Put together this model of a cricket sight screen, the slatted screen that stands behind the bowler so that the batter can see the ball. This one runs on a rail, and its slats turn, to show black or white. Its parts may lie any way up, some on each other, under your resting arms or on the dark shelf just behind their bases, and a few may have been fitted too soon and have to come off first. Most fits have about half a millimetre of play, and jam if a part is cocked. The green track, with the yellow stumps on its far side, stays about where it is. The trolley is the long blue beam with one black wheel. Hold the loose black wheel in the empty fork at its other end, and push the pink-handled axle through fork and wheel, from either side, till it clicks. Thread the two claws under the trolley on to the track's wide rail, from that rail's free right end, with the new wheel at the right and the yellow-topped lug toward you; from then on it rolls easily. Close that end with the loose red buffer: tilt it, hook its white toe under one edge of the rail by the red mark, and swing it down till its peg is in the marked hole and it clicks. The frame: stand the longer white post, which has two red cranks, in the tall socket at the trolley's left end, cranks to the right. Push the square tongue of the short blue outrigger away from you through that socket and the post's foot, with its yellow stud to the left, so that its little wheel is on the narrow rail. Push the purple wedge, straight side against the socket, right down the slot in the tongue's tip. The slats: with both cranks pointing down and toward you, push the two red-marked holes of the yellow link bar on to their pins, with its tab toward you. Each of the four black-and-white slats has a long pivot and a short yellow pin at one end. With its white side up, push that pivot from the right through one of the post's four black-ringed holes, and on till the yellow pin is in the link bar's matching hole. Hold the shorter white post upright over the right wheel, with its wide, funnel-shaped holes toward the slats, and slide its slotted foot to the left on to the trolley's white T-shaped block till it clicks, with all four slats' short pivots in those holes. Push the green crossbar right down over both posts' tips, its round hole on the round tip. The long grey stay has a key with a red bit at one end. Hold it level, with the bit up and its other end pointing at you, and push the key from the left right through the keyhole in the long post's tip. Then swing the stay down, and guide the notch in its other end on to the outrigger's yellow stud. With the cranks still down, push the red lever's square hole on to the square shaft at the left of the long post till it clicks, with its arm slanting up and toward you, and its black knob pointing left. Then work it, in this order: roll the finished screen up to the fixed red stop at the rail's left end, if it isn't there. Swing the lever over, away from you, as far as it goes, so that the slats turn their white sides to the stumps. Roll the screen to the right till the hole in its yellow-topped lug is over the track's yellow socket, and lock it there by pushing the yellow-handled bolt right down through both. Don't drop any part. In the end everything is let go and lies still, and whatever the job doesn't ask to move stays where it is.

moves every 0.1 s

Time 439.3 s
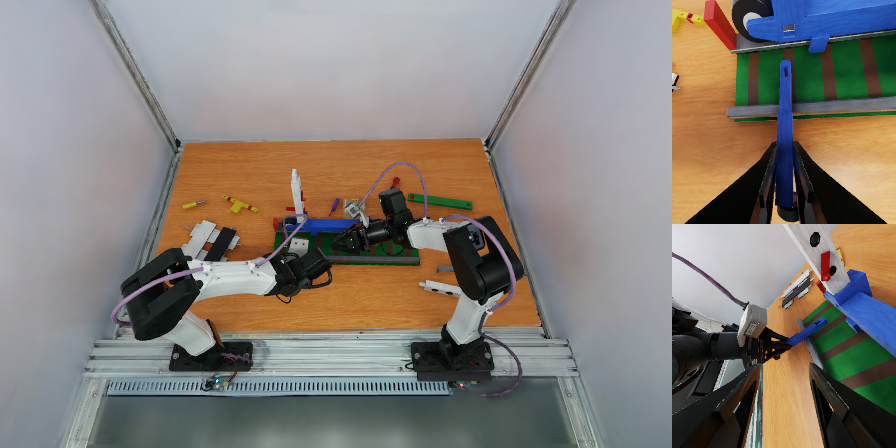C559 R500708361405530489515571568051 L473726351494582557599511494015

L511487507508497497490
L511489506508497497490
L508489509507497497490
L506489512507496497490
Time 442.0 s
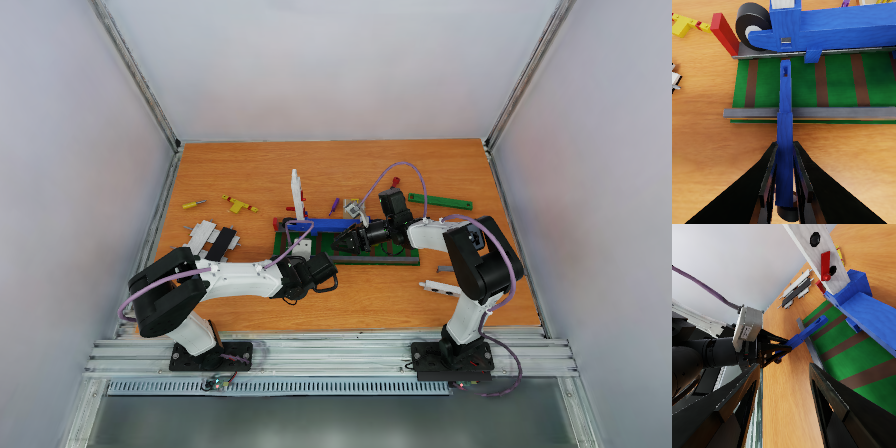C559 R500708361405530489515571568051 L476726351493579562600510499015

L497490493500500499490
L496491494
L496492494
L497494493
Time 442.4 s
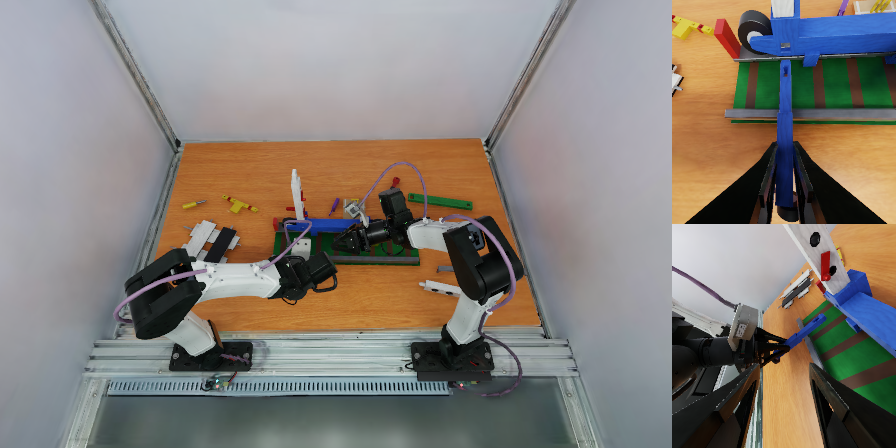C559 R500708361405530489515571568051 L476724351494578562600508499015

L497496492
L497496492
L498496492
L498497493
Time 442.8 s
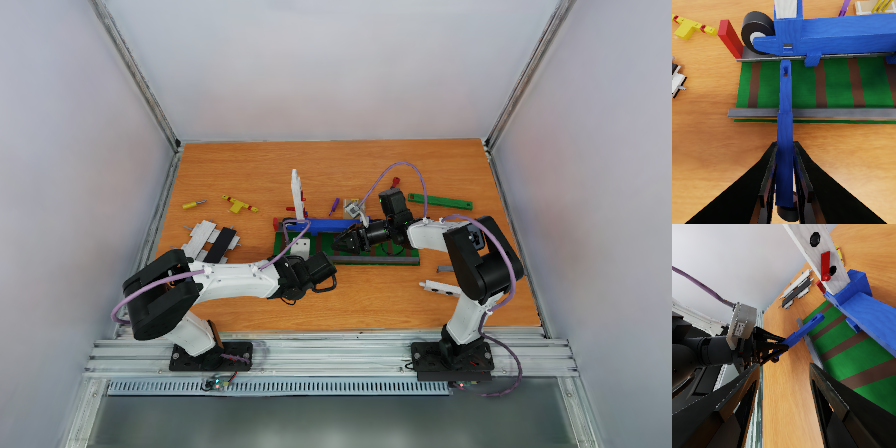C559 R500708361405530489515571568051 L475723351494578562600508499015

L498498495
L500500496
L500501498
hold
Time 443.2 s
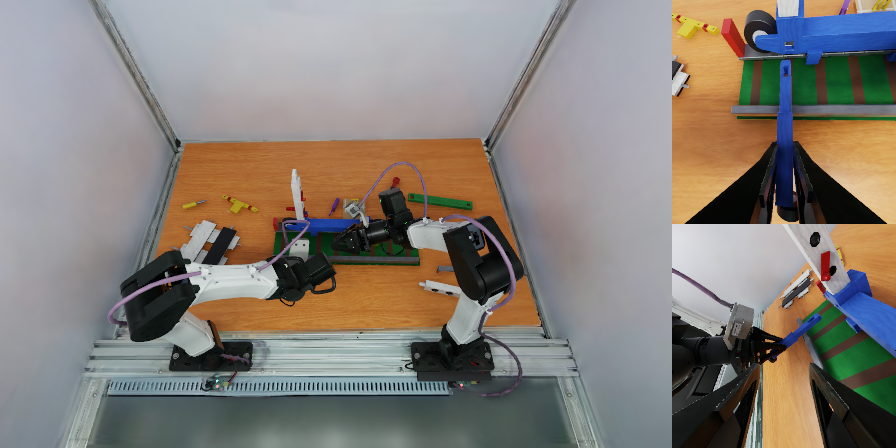C559 R500708361405530489515571568051 L475723350494579562600509499015

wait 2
L503501505501501499490
L505502509
L505502510501502499490
L505504512
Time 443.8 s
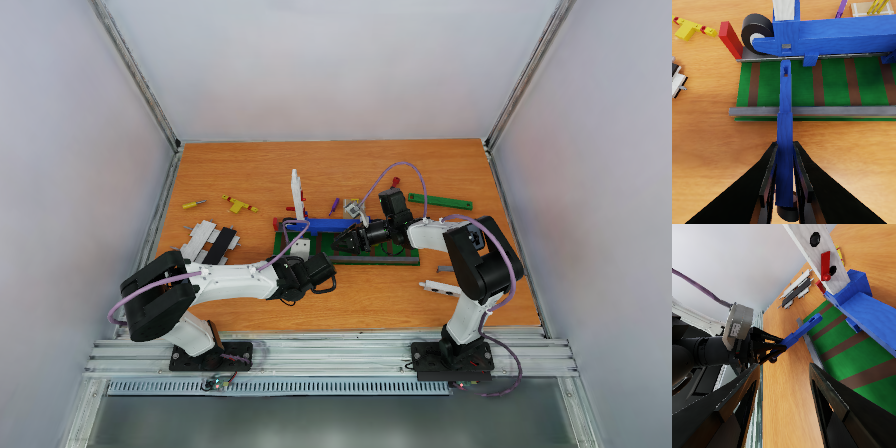C559 R500708361405530489515571568051 L476723350495578562600508498015

L503506513
L502507513
L502507512
L503506511
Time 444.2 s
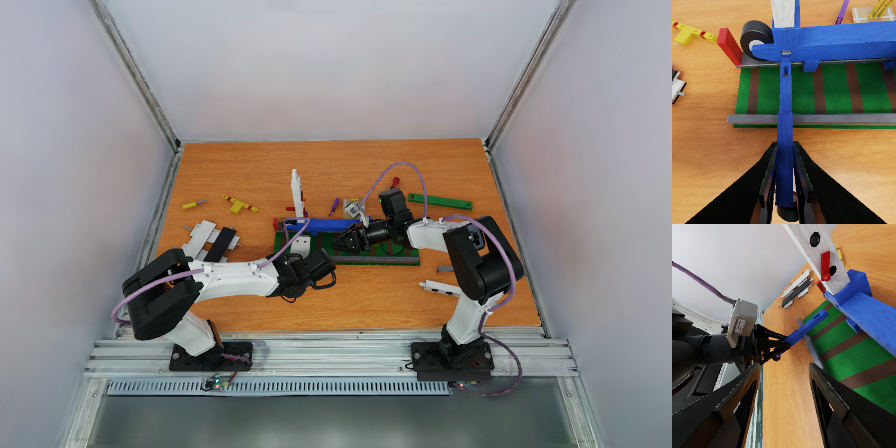C559 R500708361405530489515572568051 L476723353495577563600508498015

L503506511
L503506511
L503505509
L504504507
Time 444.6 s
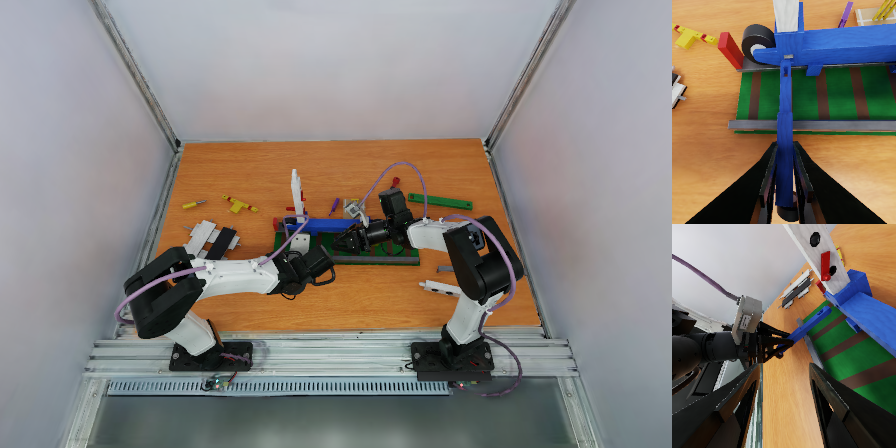C559 R500708361405530489515572568051 L475724355494577563600509498015

L505504505
L505504504
L505504503
L504503503
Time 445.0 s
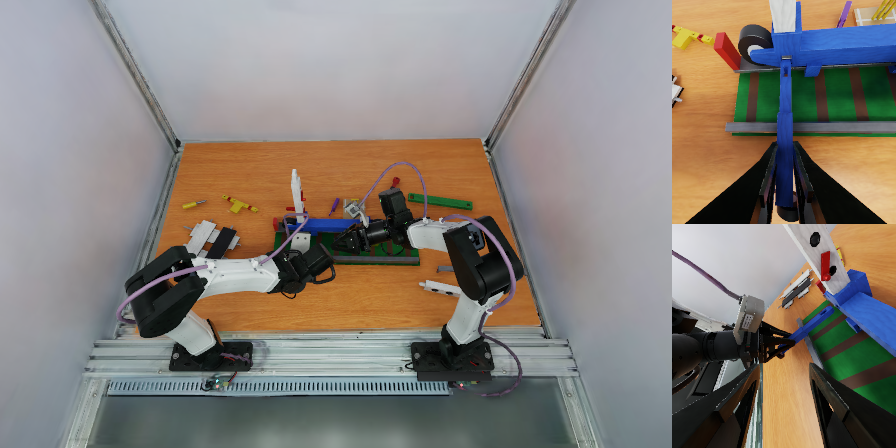C559 R500708361405530489515572568051 L475724356495577563600509498015

L503502502
L502501501
hold
hold
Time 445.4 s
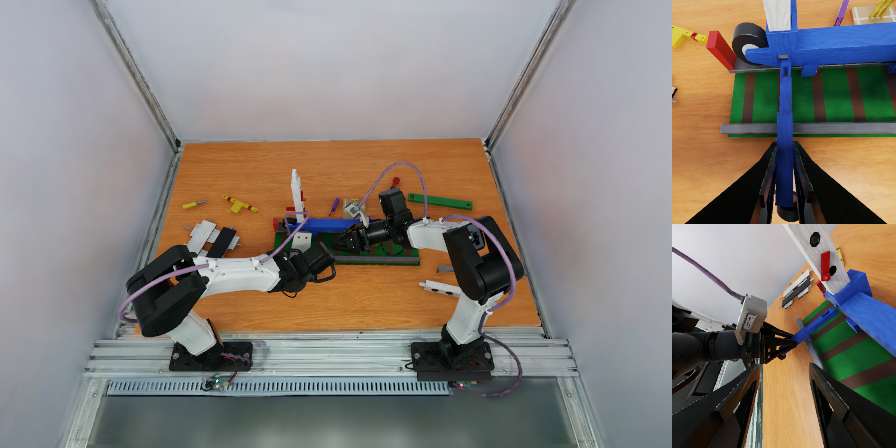C559 R500708361405530489515572568051 L476725356496578562600508496015

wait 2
L499500501500499499490
L498500502
L498500504
L499500505
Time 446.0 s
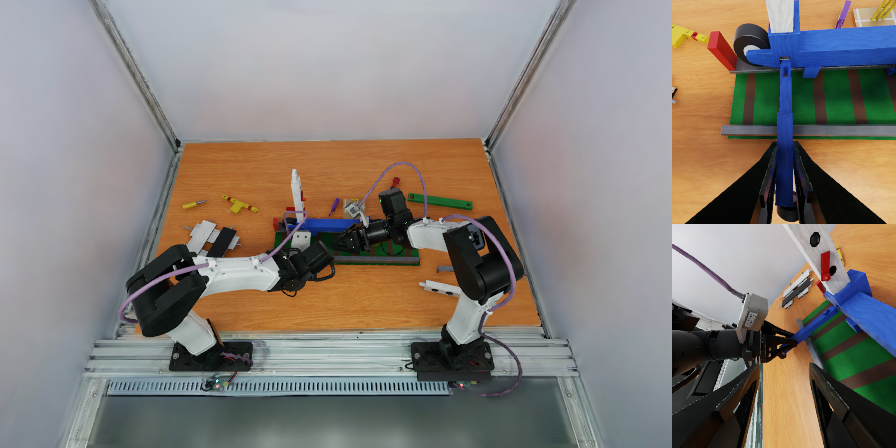C559 R500708361405530489515572568051 L476725357496578562600507498015

L500500505
L501500506
L501500506
L501499506
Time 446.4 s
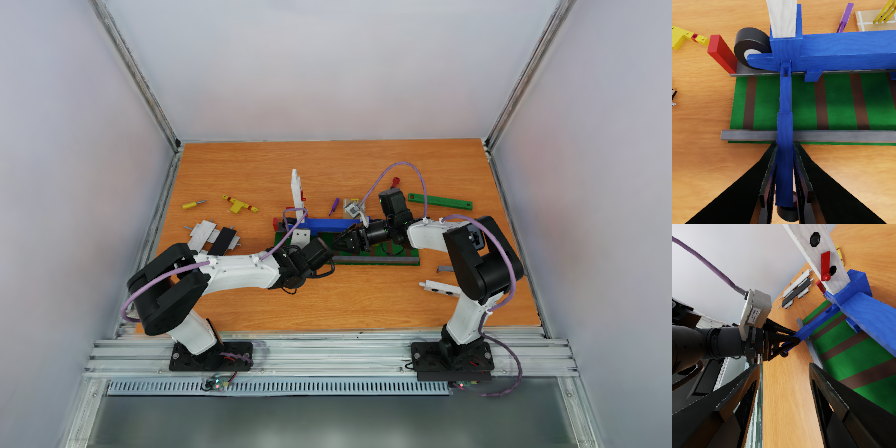C559 R500708361405530489515572568051 L476725359496578562600507498015

L501499506
L501499506
L501499505
L501499503
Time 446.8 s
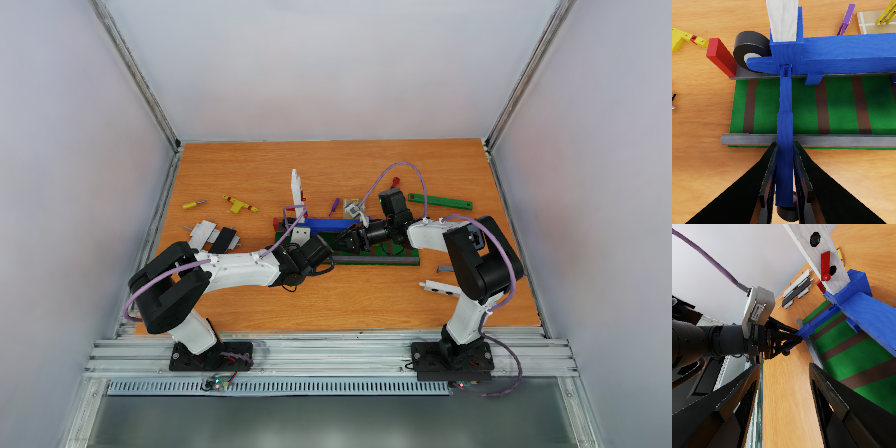C559 R500708361405530489515572568051 L476725360496579562600507498015

L501499502
L501499501
L501499501
L501499501
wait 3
L501499504
L502499508
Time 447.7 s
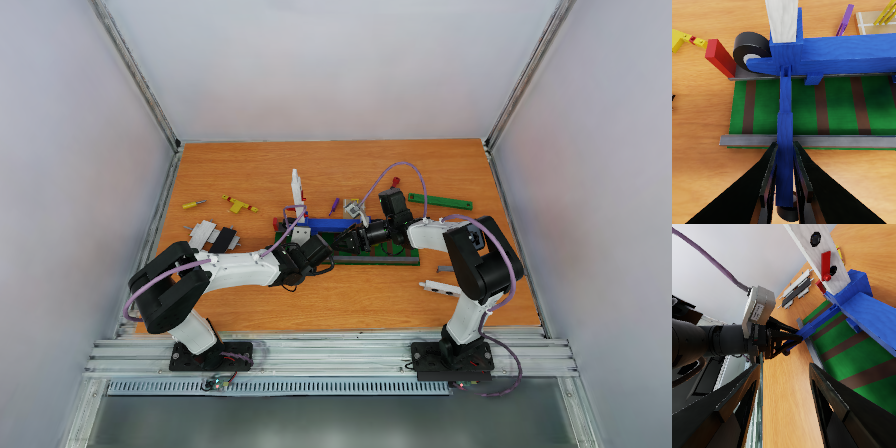C559 R500708361405530489515572568051 L476725360496579562600507497015

L502499511
L503499511
L502499510
L502499510
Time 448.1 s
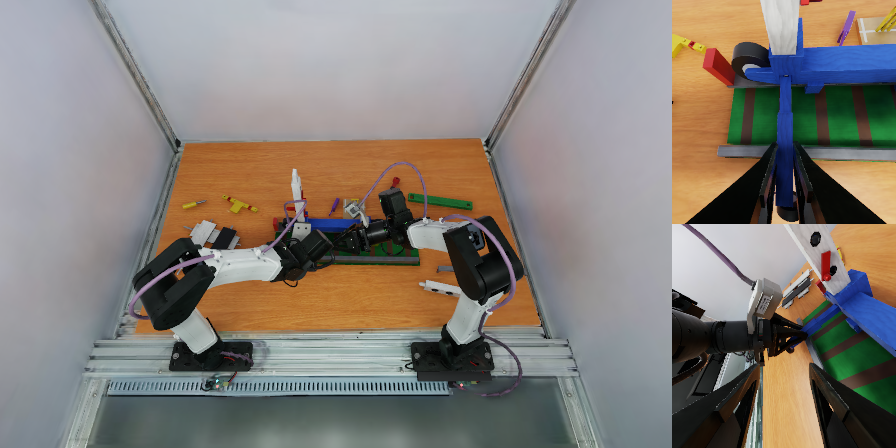C559 R500708361405530489515572568051 L476725364496578562600507498015

L502499510
L502499510
L502499510
L502499510499501499490
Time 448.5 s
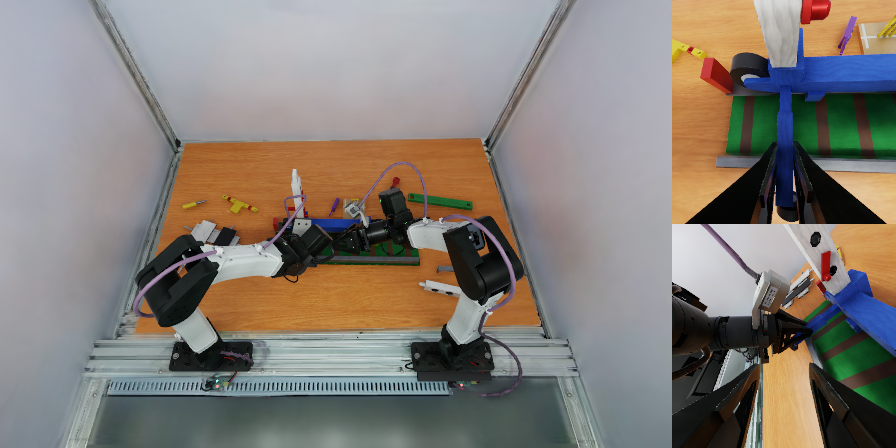C559 R500708361405530489515572568051 L476725367496578562600507498015

L502498507
L502498507
L502498507
L502498507
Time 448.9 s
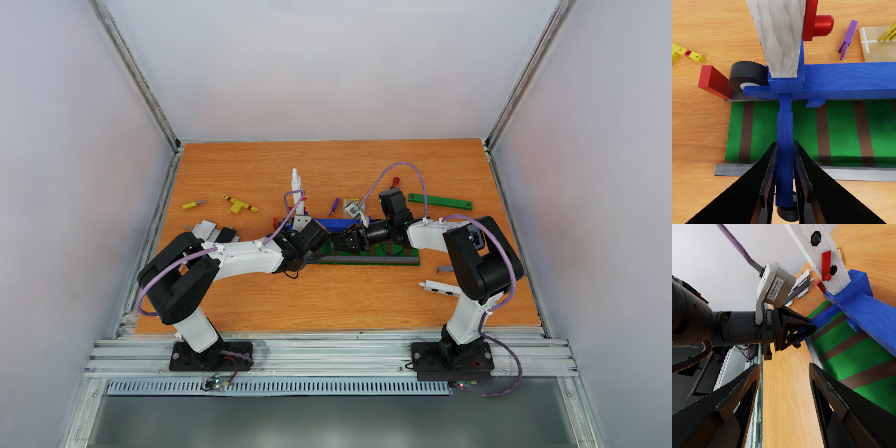C559 R500708361405530489515572568051 L476725369496579561600507498015

L501498505
L501499502
L501499501
L502499501
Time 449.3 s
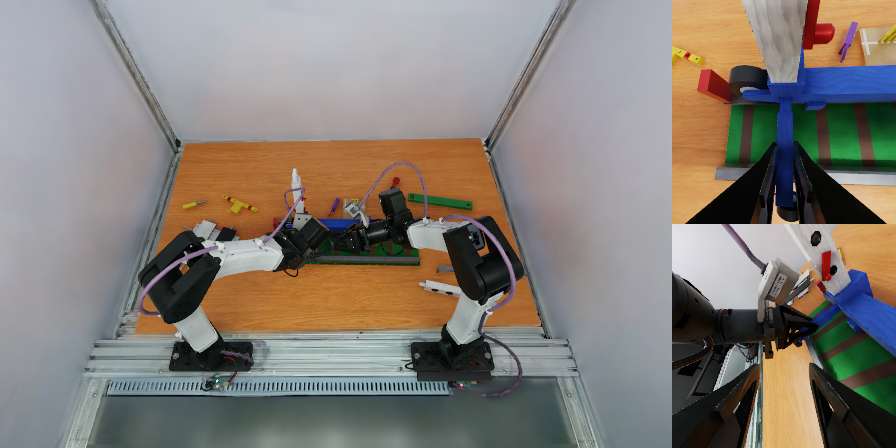C559 R500708361405530489515572568051 L476725370496579561600507497015

L502499501
L502499501
L501499500
L501499501
L501499500
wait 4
L501498502499500500490
L502498504
L502498506
L501497508
L501498509
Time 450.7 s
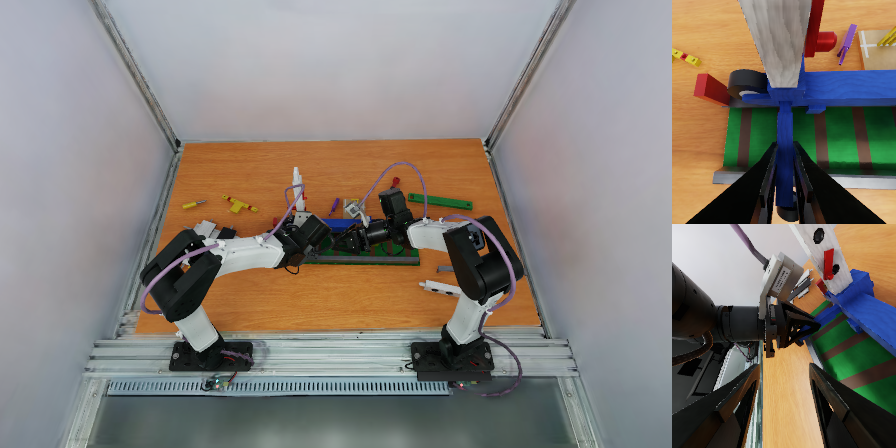C559 R500708361405530489515572568051 L477725371497580560600506497015

L501498509
L500498510
L500498510
L500498510
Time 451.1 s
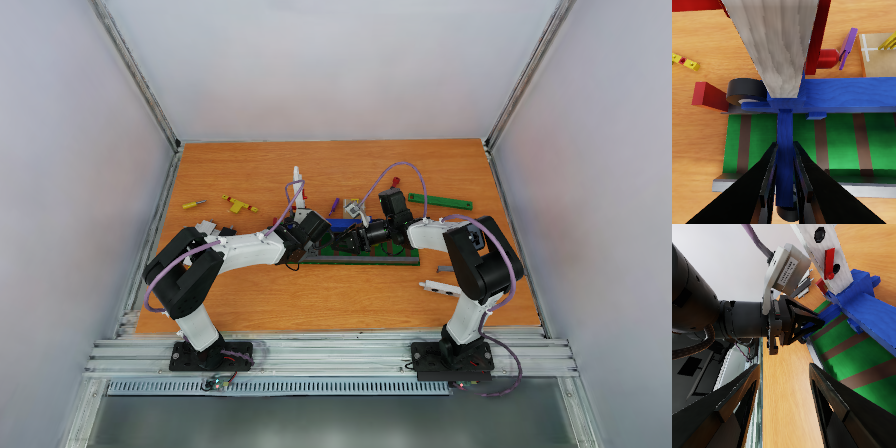C559 R500708361405530489515572568051 L477724373497580560600506497015

L500498510
L500498508
L500498506
L500498506
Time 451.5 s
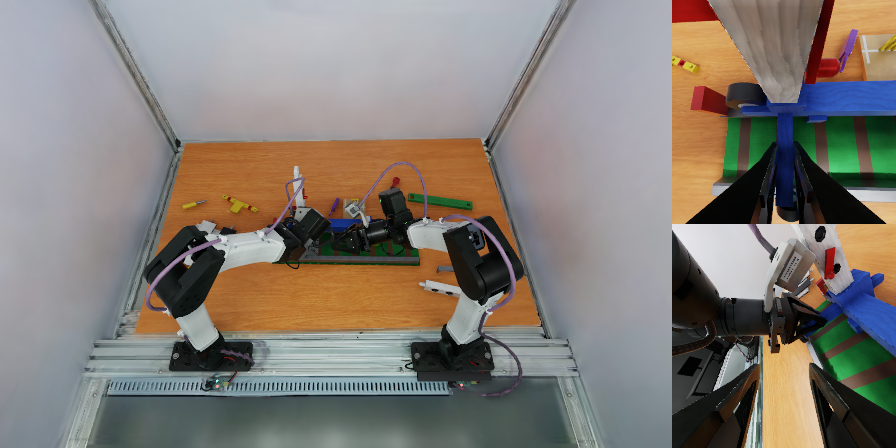C559 R500708361405530489515572568051 L477724374497581559600506497015

L500498506
L500498506
L500498506
L500498506
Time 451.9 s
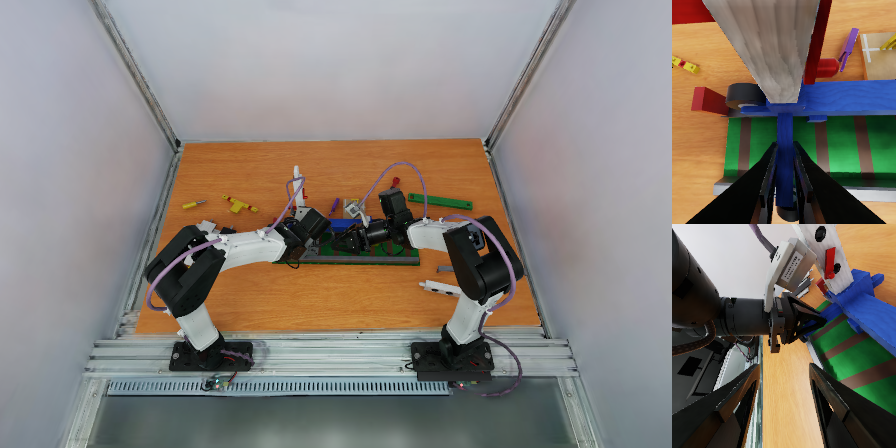C559 R500708361405530489515572568051 L477724374496581559600507496015

L500498505
L500498506
L500498505
L500498505
L500498505
L500498506
L501498507
L501497509
L501497511
L501497513
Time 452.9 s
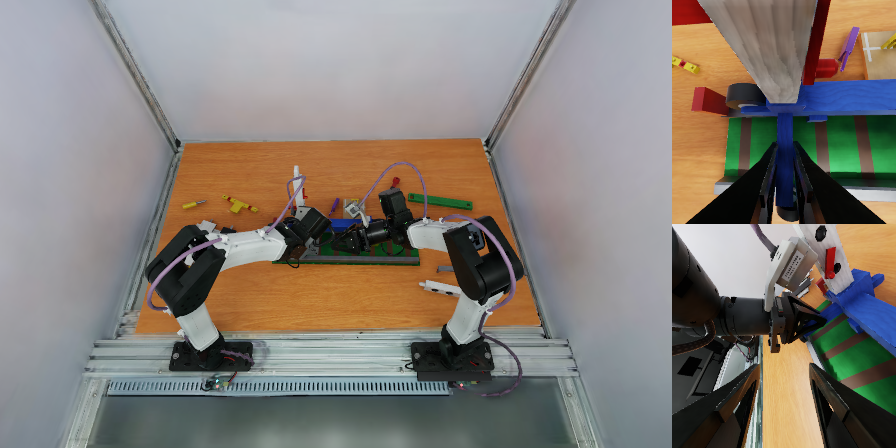C559 R500708361405530489515572568051 L477724374496581558600508496015

L501496514
L501496515
L501495516503499499490
L501495517503498499490
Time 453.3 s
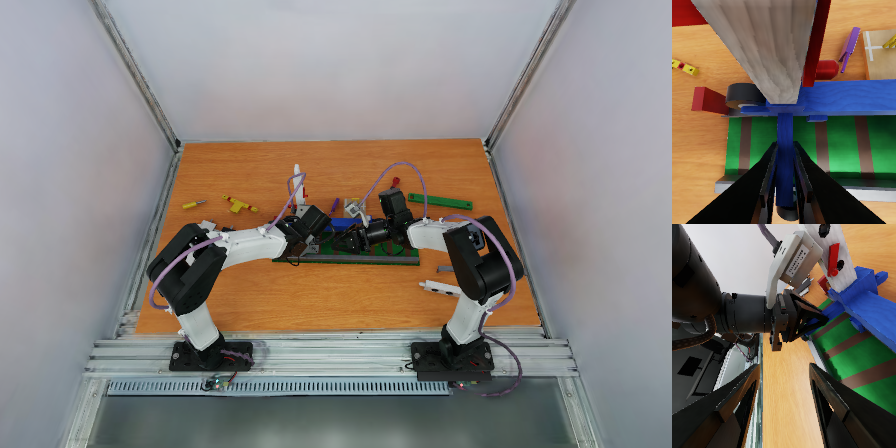C559 R500708361405530489515572568051 L477724376496582557600508495015

L501494518503498498490
L501494518504498498490
L500493516505498498490
L500493515505498498490
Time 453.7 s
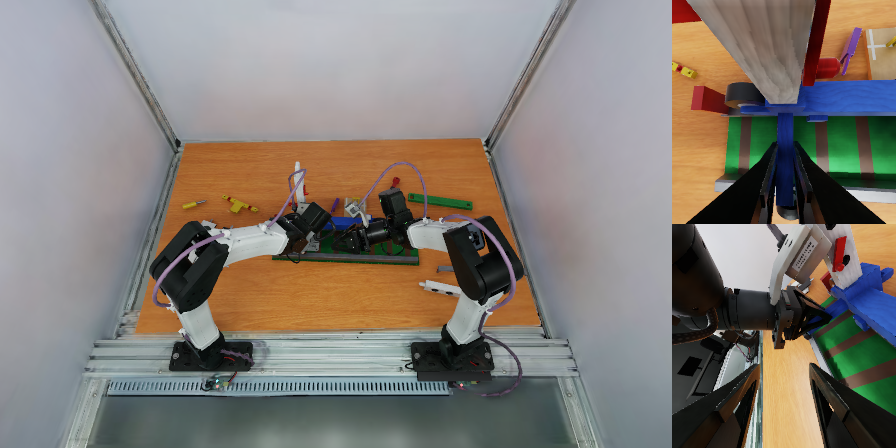C559 R500708361405530489515572568051 L477724377496583556599509495015

L500493514505497497490
L500493514505497497490
L500493514505497498490
L500493514505497498490
L500493514505497497490
L500493513505497497490
L500493513505497497490
L500494513505497497490
L500493513505497497490
L500494513505497497490
L500494513505497497490
L502494511507498497490
L505494510509500496490
L505496508509500495490
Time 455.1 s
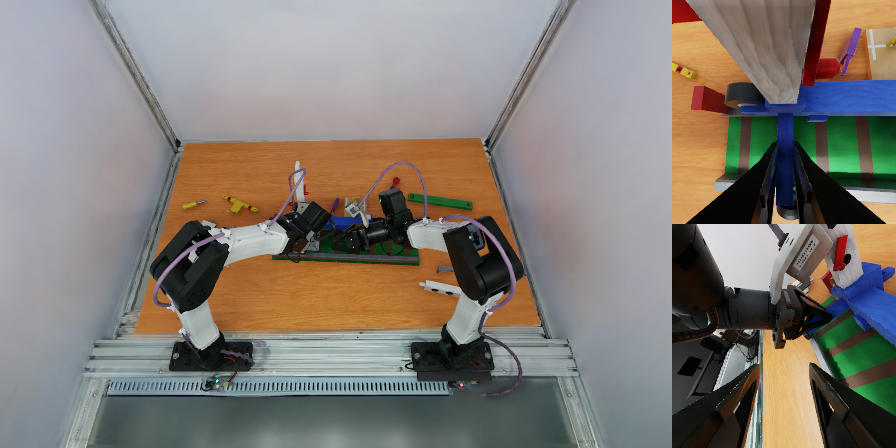C559 R500708361405530489515572568051 L477724377496583556599509495015

L505497506510501495490
L505498503510501495490
L504500500509502496490
L504500499508502497490
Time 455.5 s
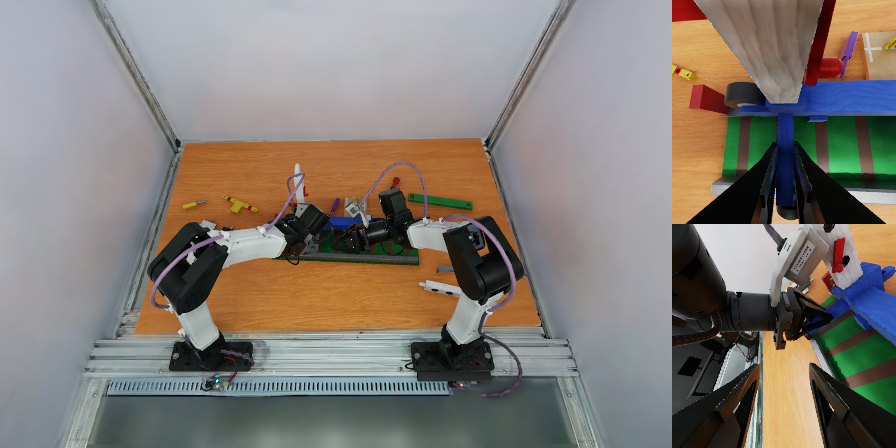C559 R500708361405530489515572568051 L477725377498581559600507494015

L504500499507502497490
L504499499506501497490
L504499499505501498490
L504499499505501498490
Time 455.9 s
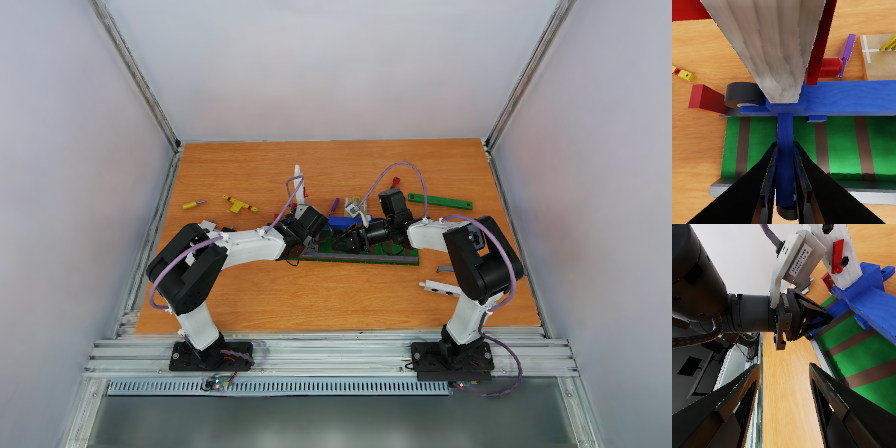C559 R500708361405530489515572568051 L477725377498580560600506494014

L504499499504501498490
L504499499504501498490
L504499499505501498490
L504499499505501498490
L504499499504501498490
L504499499504501498490
L504499499504501498490
L504499499504501498490
L504499499504501498490
R503496505496504496482 L502499500503501499514
R506493510492507493482 L501499500501500500514
R504488524492511490487 L501499499501500500513
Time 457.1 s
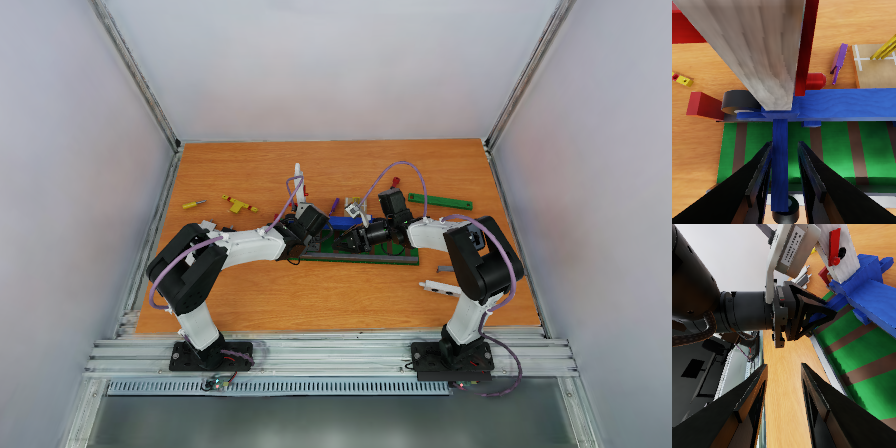C559 R501708361406533490519574564033 L478724379501578563600504493027

R501480538494513488500 L496504494
R500480542496514489500 L494507492497499503500
R499486544494515487500 L492504484496499504500
R499498544491516485500 L490500477495498504500
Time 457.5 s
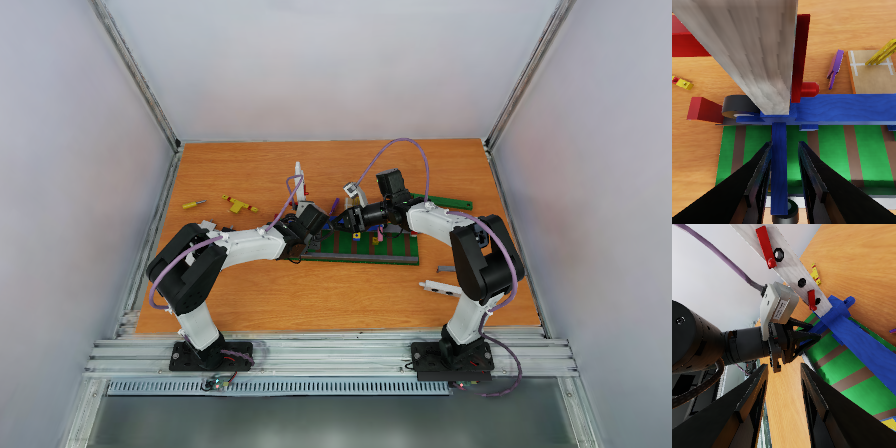C559 R499700371408539498529573562033 L479723379501577563600504494027

R499505539490515486500 L489499475495498505500
R500510542489516484500 L488493470495499505500
R501513542487518483500 L490488465495500504500
R502512535490515486500 L491491468495500504500
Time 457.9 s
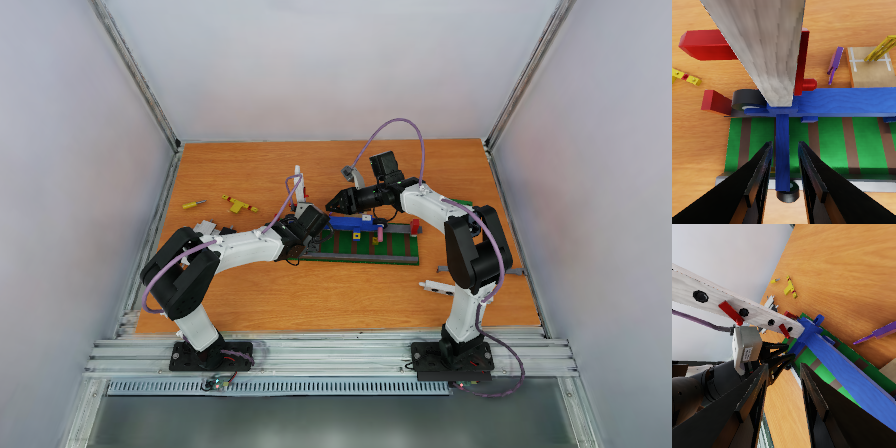C559 R498699386414551508548573549033 L478720376500578562600505494027

R503513535490517485500 L487486469494500504500
R503517533489518483500 L482484471493501505500
R502517536489519483500 L476474475493501504500
R501517533490518483500 L474463480495502502500
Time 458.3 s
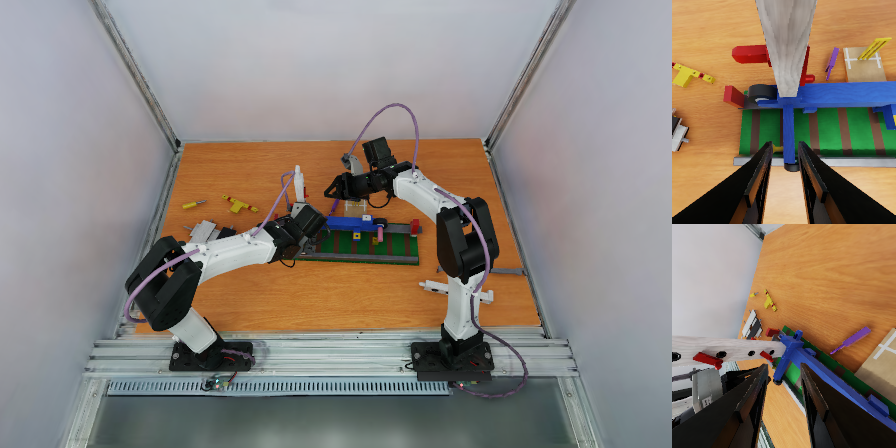C559 R497700397423561516563569536033 L476713372500579562600505493027

R503519525490516485500 L475462484495502500500
R504520521490516485500 L470467485494503501500
R504520520491516485500 L467472484493504501500
R504520519492516485500 L467475482493505502500
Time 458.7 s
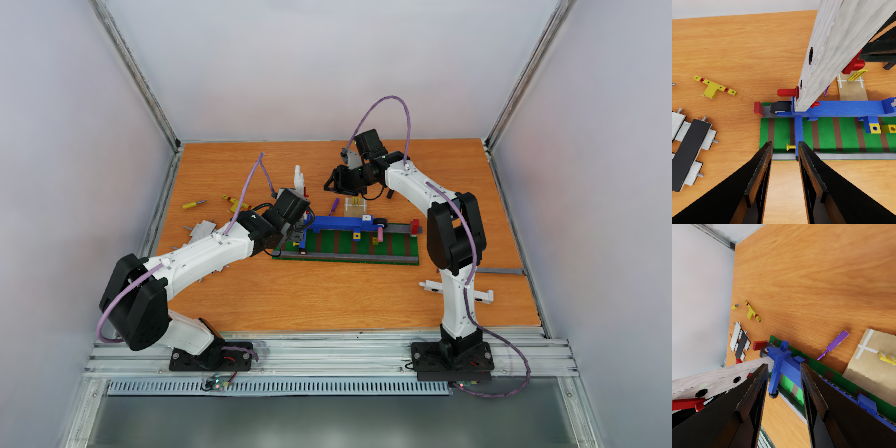C559 R497703403432570521573564523033 L470700373503577564600502493027

R505520517492516485500 L467474480494505501500
R506521515493516485500 L468473479495506500500
R507521514493516485500 L468475479495506500500
R507521513494516484500 L468476477495506500500
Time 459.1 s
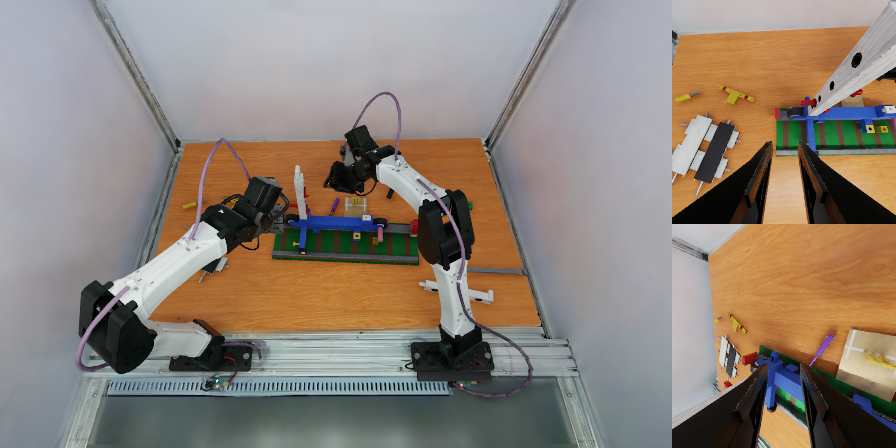C559 R498707408444579525583556507033 L459687372506575566600499492027

R507521512494516484500 L469477475496507500500
R507521510494516484500 L471479474496507500500
R509522507495516484500 L470479472498507500500
R510523506495516483500 L472479472499507500500
